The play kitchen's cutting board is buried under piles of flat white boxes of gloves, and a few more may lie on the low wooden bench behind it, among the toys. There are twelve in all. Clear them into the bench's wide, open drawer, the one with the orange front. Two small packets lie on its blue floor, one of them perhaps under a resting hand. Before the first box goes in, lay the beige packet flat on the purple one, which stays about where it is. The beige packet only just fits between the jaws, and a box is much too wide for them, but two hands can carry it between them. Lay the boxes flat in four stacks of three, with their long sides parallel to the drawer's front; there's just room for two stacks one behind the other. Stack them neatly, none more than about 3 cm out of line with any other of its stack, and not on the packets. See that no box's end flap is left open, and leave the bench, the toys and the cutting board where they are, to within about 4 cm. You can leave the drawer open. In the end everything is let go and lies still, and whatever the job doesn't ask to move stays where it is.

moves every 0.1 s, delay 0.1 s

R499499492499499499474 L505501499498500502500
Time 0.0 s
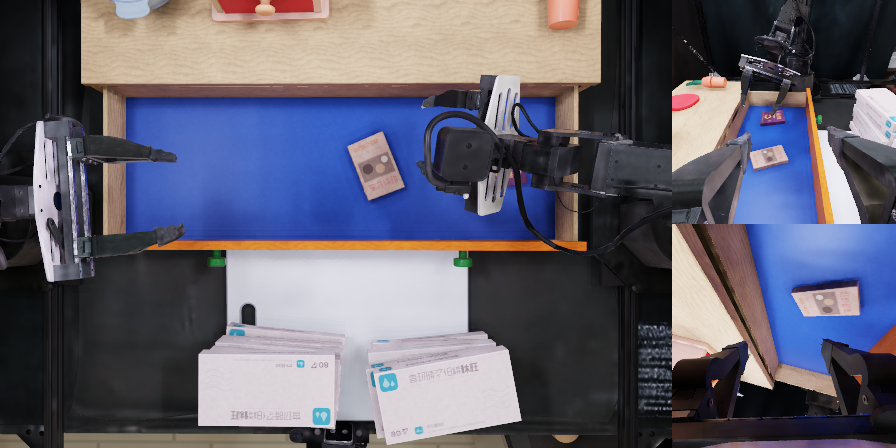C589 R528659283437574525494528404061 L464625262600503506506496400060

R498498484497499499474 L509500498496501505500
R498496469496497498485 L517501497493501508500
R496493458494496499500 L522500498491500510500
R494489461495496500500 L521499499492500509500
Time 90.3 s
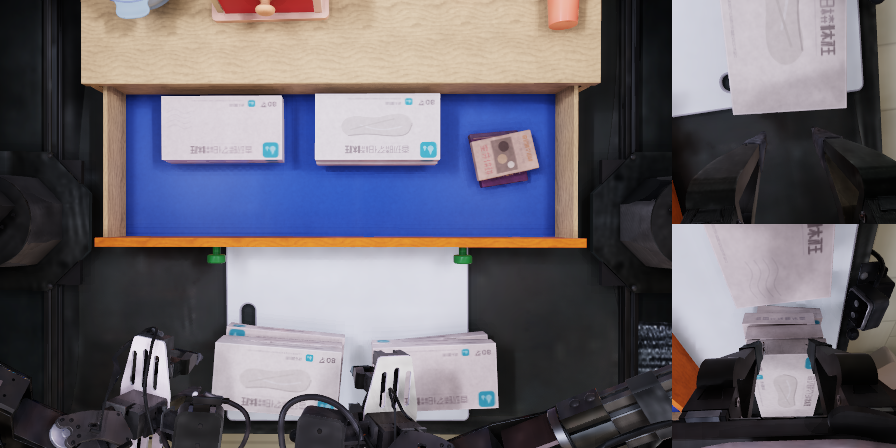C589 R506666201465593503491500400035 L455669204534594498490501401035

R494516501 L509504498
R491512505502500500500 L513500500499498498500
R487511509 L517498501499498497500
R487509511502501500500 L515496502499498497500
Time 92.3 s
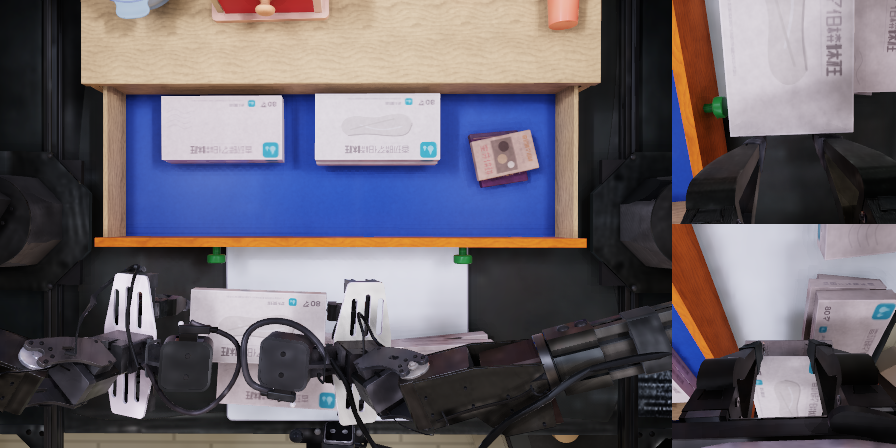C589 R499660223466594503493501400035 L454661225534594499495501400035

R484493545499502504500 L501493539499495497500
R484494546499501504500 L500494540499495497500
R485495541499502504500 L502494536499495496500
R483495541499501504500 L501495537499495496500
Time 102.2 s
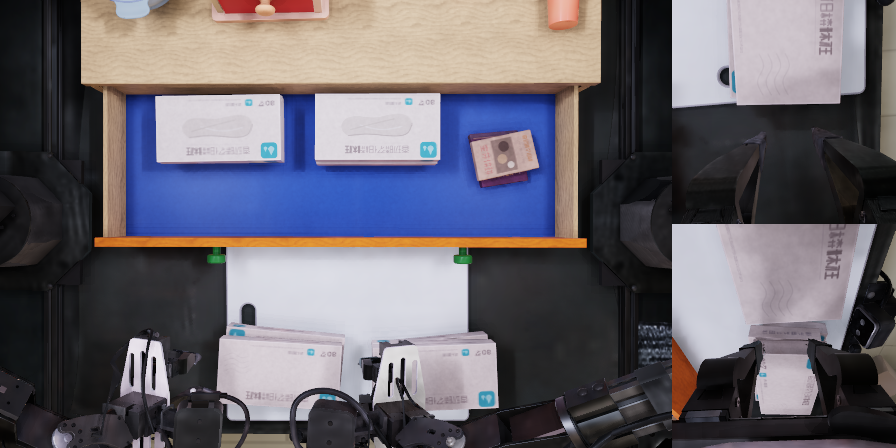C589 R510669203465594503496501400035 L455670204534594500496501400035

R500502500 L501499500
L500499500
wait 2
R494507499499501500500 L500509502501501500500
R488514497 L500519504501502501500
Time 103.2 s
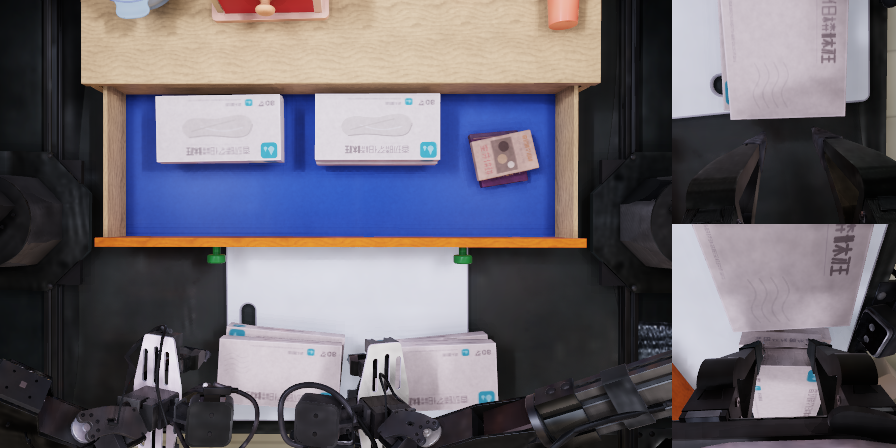C589 R506676202466594503496502400035 L457675203534594498495500400035

R491501505500502501500 L509505502501500499500
R488500508500503502500 L514503503
R487498509500503502500 L513501503500500498500
R487496511500503502500 L513499504
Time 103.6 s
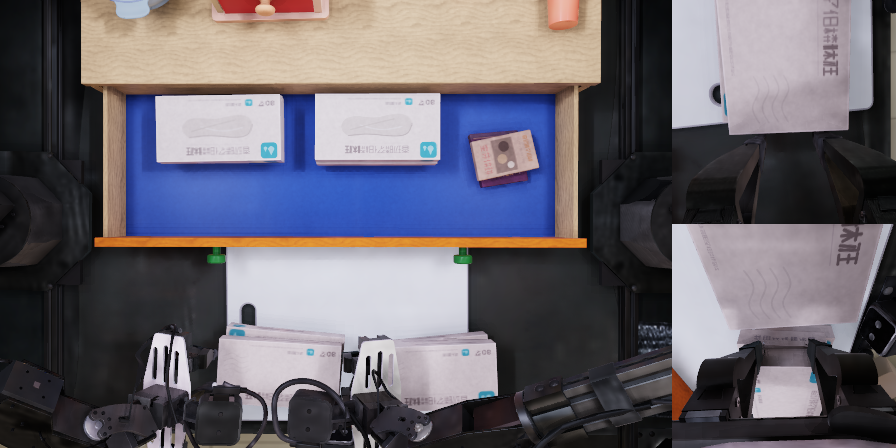C589 R504677202465594503495501400035 L459676203535594499494501400035

R488493510500503503500 L513495505499498497500
R488490511500503503500 L512494505499498497500
R488486511500503503500 L511489505499497497500
R488481511499503504500 L511485505499497497500
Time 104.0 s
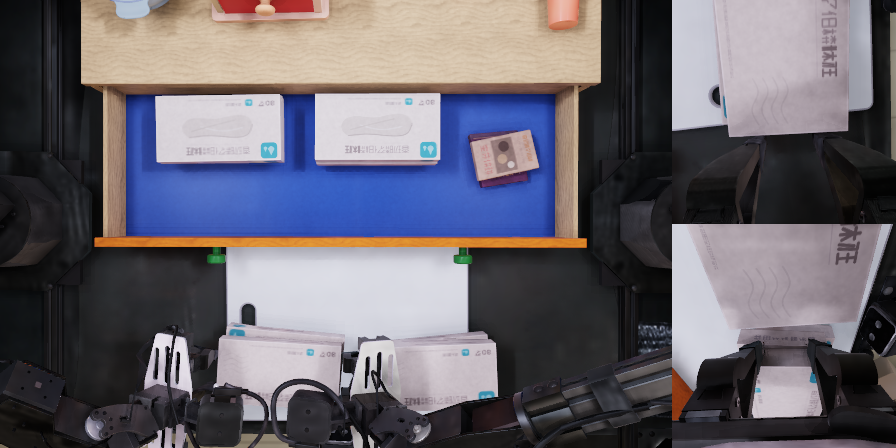C589 R504677202466594503495502400035 L459676203534594499493501400035

R486473513498504504500 L512477508499497497500
R486466516498504504500 L511471510498496496500
R481460528498505505500 L506471521498496497500
R478458539498504506500 L500474532499496498500
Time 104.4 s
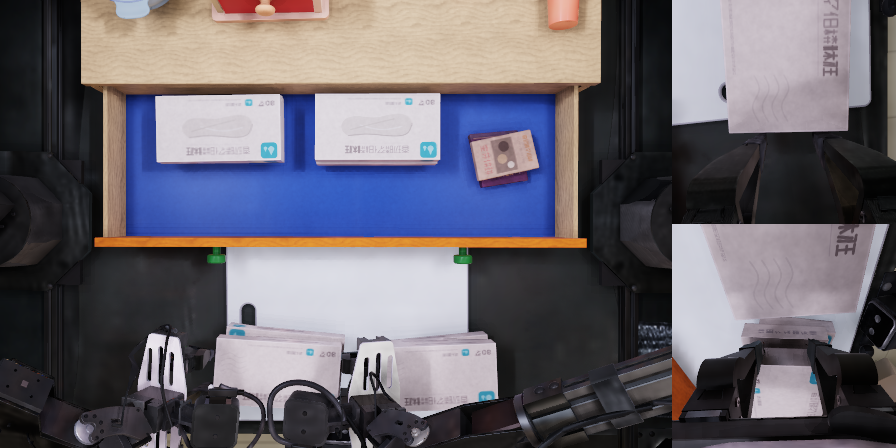C589 R504675203467594504495502400035 L459672205534594499494502400035

R478463540498505506500 L499481534500495498500
R476465545498505506500 L498486538500495498500
R475465547498504506500 L497487540500496498500
R476467546498504507500 L498488538500496498500
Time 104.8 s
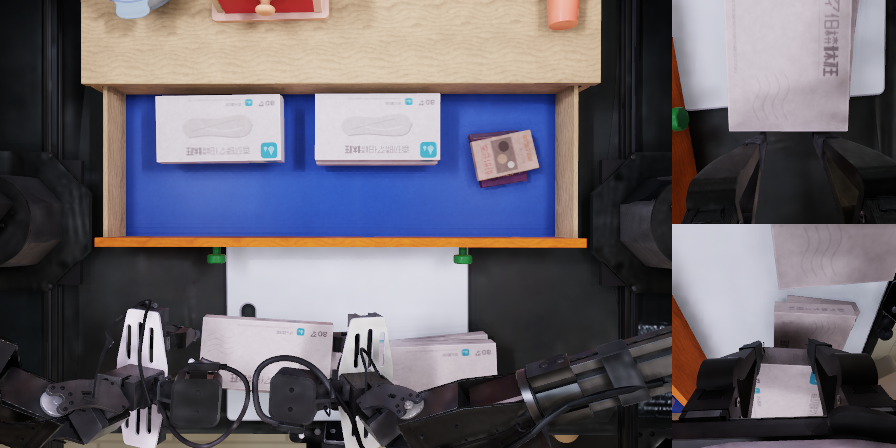C589 R501669211468595504495502400035 L456665213534594499496501400035

R475467547498504507500 L497489539500495498500
R474467549498503507500 L496489540500496497500
R476467546498503508500 L497490537500496497500
R475471547499503508500 L496492539500495497500
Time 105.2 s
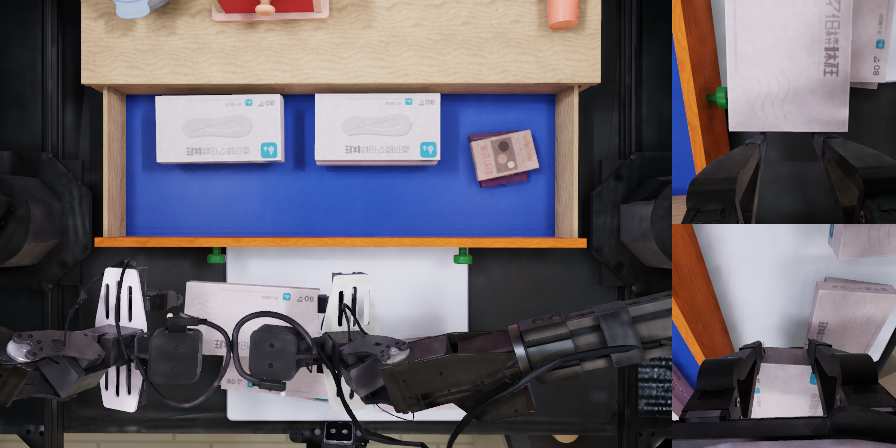C589 R497664225468595503496502400035 L451661226534594499497500400035

R474474549499503507500 L495493541500495498500
R476476544499503507500 L497495536500496498500
R476479544499503507500 L496497536499495498500
R475482544498502507500 L495498538499495497500
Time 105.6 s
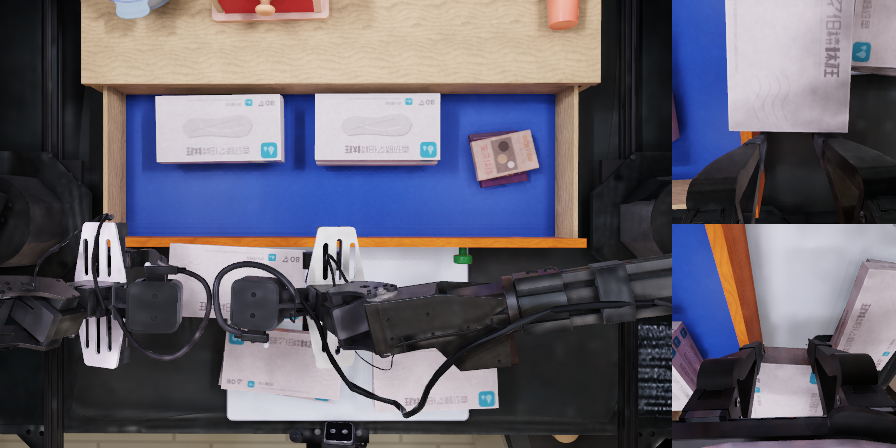C589 R493661237468595502497501400035 L447659238534594500499500400035

R476483539499502507500 L496499534499495497500
R477485539499502506500 L496499535499496498500
R477487536499501506500 L495499533499497498500
R477486534499501506500 L496499531499496498500
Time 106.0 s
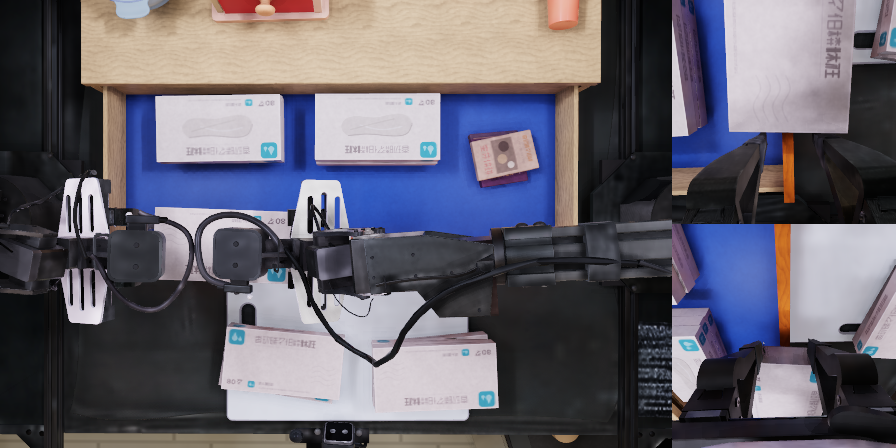C589 R488660249467594502498501400035 L443658249534594500501499400035

R479489528499501506500 L498501525499497497500
R481491521499500506500 L501503520499499497500
R483492516499500505500 L502504516499500497500
R484492513499500505500 L504503512499500497500
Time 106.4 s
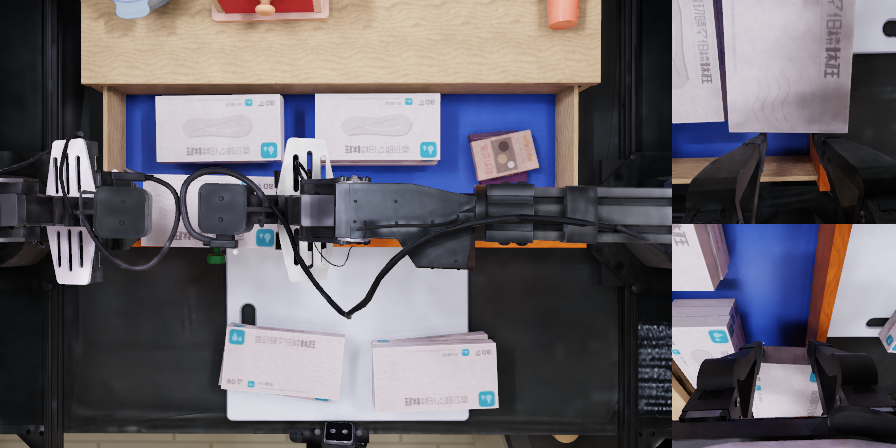C589 R485660259466594502499501400035 L440659259534594500502500400035

R486491508499500505500 L506502508499499496500
R489493503499500505500 L507503503499500497500
R490495500499500505500 L508504500499500497500
R492497498500500505500 L508505499
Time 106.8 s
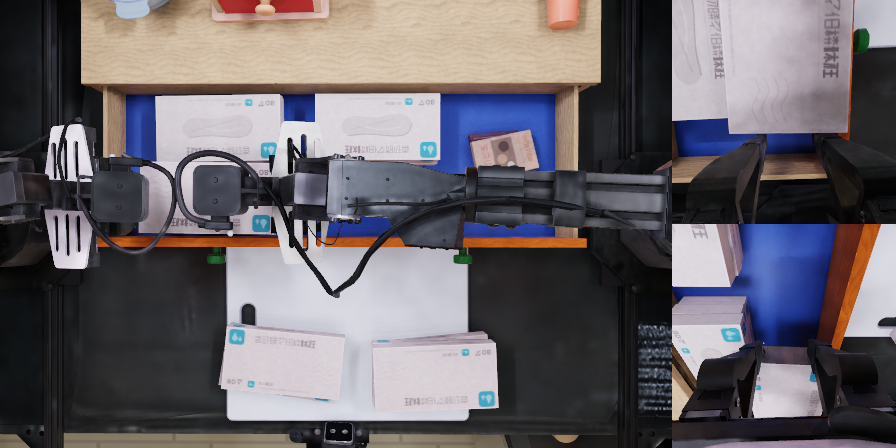C589 R484661263466594501500501400035 L439660262534594500501500400035

R492499497500500505500 L508506499499501498500
R494501497500500504500 L508506499
R494499498499500504500 L508504498
R494497497499500503500 L508502498
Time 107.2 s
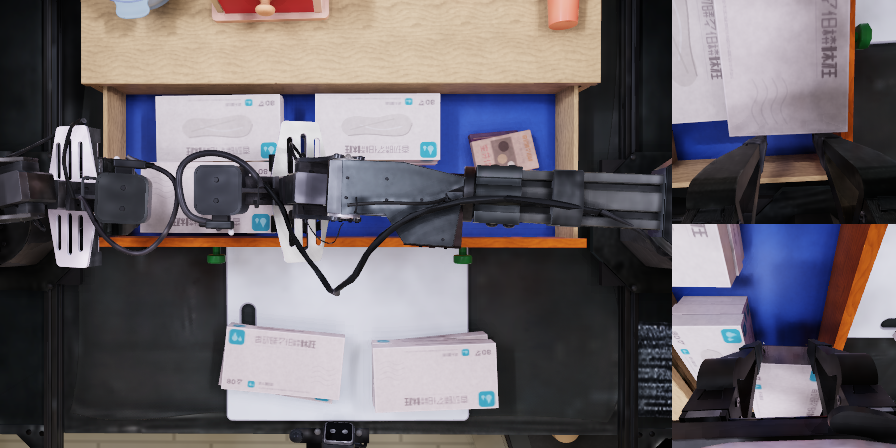C589 R483662263466594502500502400035 L439662262533594500499500400035

R494496497499500504500 L508501498
R494496496499500503500 L508500498
R494496496499500503500 L508500498
R494496496499500503500 L509500498
R494495497499500504500 L508500498
R494494497499500504500 L508500498
R494495496499501503500 L508500498
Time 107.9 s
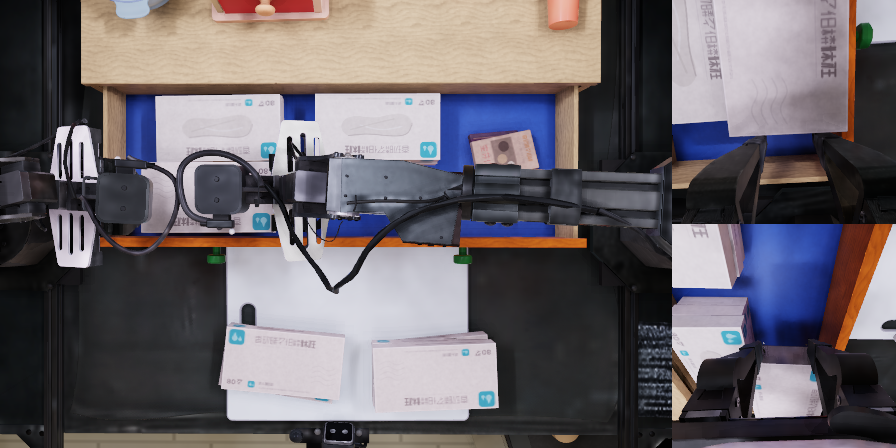C589 R483663264466594501501502400035 L439663262533594500499500400035

R494495496499501503500 L508500498
R494494496499501504500 L508500498
R494494496499501504500 L508500498
R494494496499501504500 L508500498
R495503495499501503500 L509508497
R497511494499501503500 L510516497
R497524493499501504500 L510528496499500498500
R497532493499501504500 L509536496
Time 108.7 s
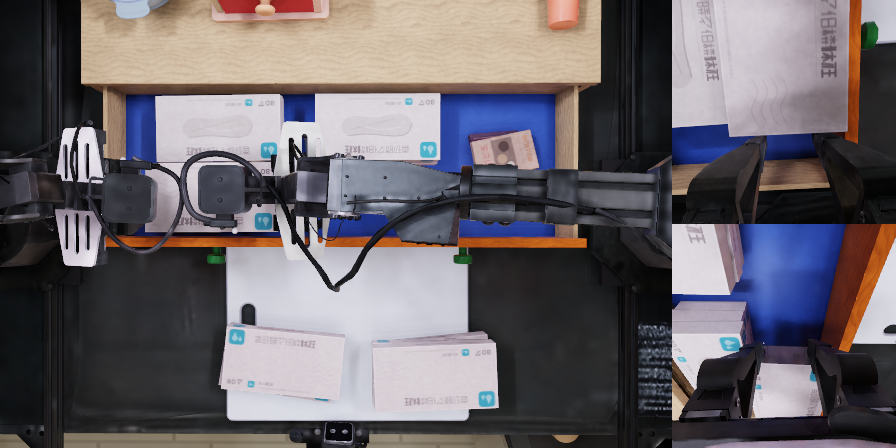C589 R484667264466594501501502400035 L439666262533594500499500400035

R496522492499501503500 L508526496
R495522493499501503500 L507526497
R495527494499501503500 L506531497
R495526494499501503500 L506530497
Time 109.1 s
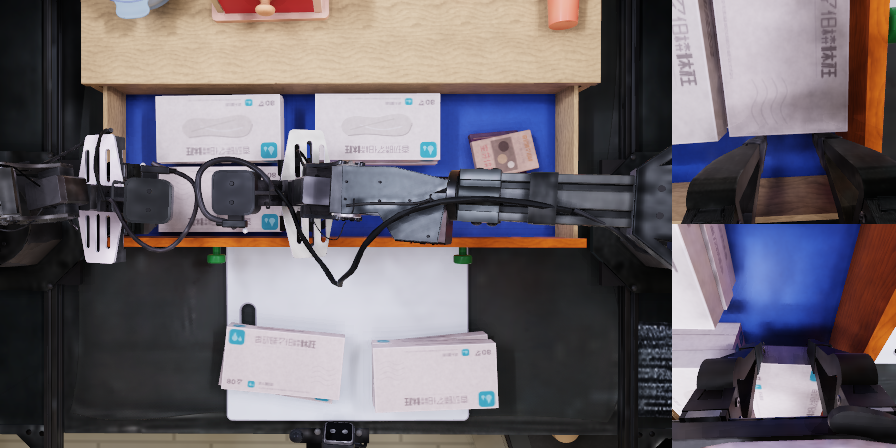C589 R484677263466594501501502400035 L439677262533595500498500400035

R495519495499501503500 L506523498
R496510495499501503500 L506514498
R495503495499501503500 L506508498
R500503496499501501500 L499507499500499500500
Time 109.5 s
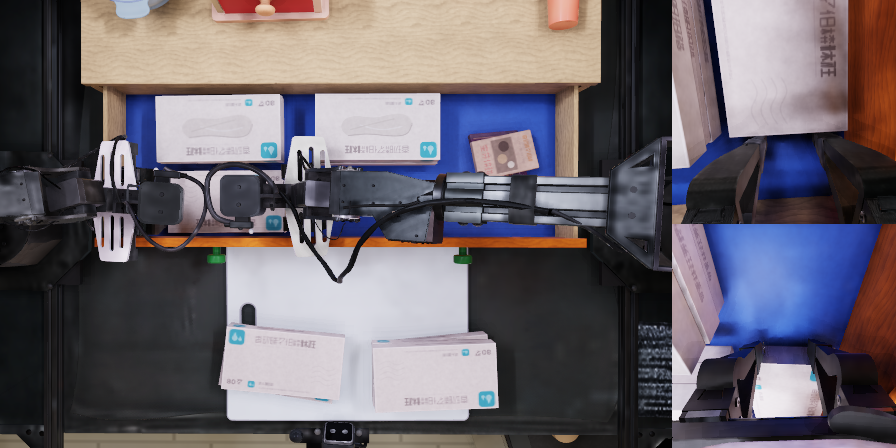C589 R484685263466594501501502400035 L439685261533594499498500400035

R505505498499501500500 L493508498500500502500
R510501498 L488506499
R515498498 L483503499
R511483498 L488491498
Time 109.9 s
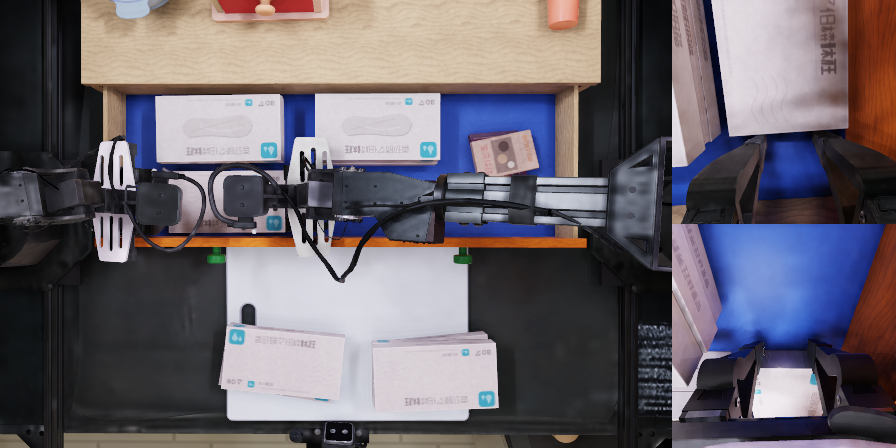C589 R485686263466594501501501400035 L439685262534594500498500400035

R506472498500500500500 L496480498500500501500
R506455495 L503465496
R507441493 L507454493
R516446486 L513461485
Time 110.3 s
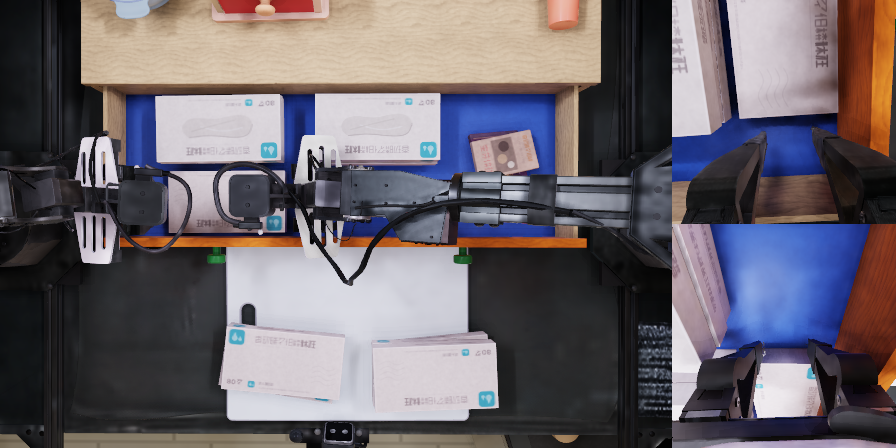C589 R488682263469595501501502400035 L437678262534594500498501400035

R524458478 L519472479
R529470473500498501500 L521481477
R533482470 L525491475500500501500
R535488471 L527497474
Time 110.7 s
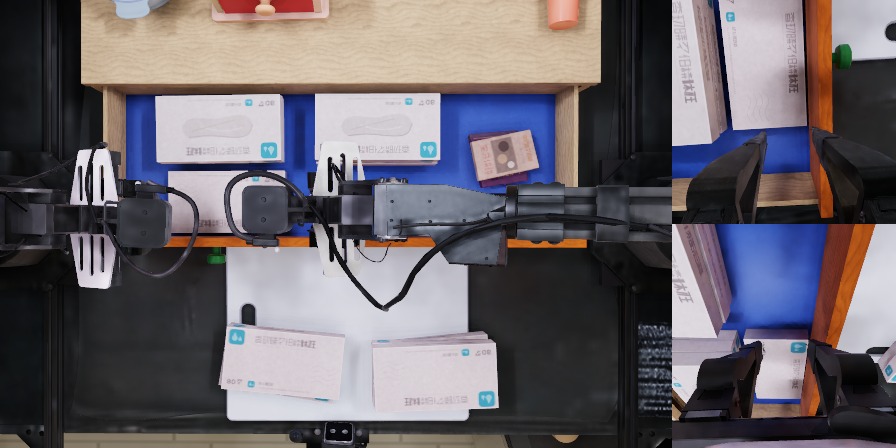C589 R495667258467594502500502400035 L444664255535594500499501400035

R536493471 L528501472500499501500
R537495470 L528502472
R537495470 L528503472
R537496470 L529503472
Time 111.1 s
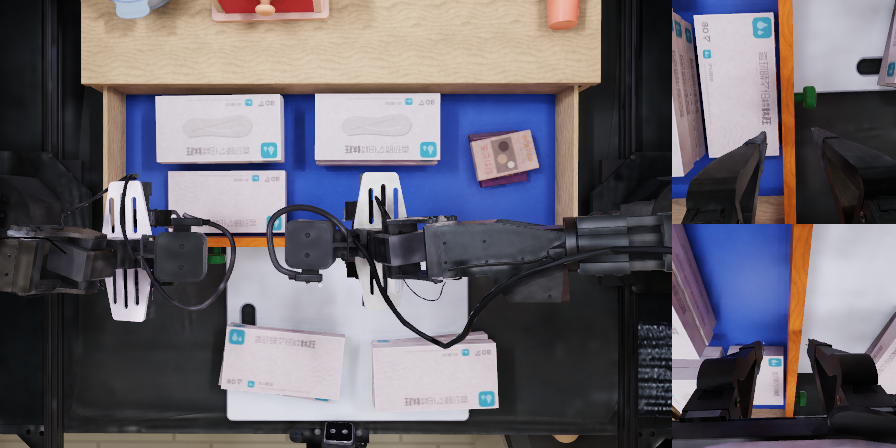C589 R507665249467594502500502400035 L454663247535594501501500400035

R537497470 L529503471
R538499471 L529504471
R539500471 L528504471500500501500
R538501471 L528503471
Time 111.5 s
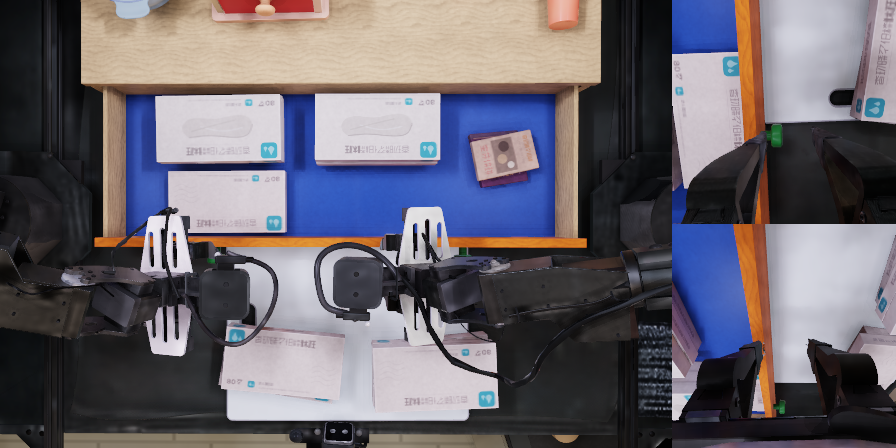C589 R517665241466594502500502400035 L463664239535594501501501400035

R539502472500498500500 L528504471
R539503472 L528504471
R527503482 L517503480
R527504482 L517503480500499500500
